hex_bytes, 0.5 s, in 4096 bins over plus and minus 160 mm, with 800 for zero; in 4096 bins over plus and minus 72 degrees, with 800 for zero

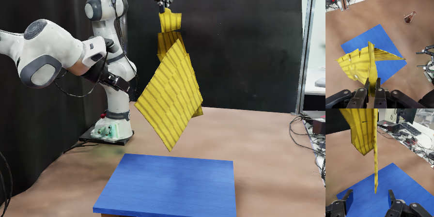R -126 304 1112, 57 60 56, 70 1 -72, 62. L 4 68 1358, 7 91 -40, -69 -25 -68, 12. Camera 765, 0 31 95, 100 0 0

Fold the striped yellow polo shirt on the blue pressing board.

8017FC8028008008004C0800800800800800800FF7
